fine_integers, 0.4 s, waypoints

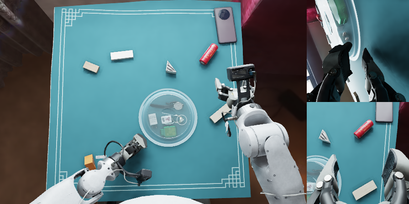R 426 -238 212, 80 13 -58, 15 -99 -2, 75. L 235 53 24, 55 -66 -51, -33 39 -86, 15. Camera 237 11 992, 15 -1 -99, -2 -100 0
42561,-23808,21226,-27176,-1897,-13928,7504,23496,5280,2381,-8476,23209,-13203,1464

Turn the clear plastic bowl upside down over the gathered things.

42544,-23800,21208,-27177,-1891,-13953,7577,20926,8077,9572,-8512,23255,-13163,1425
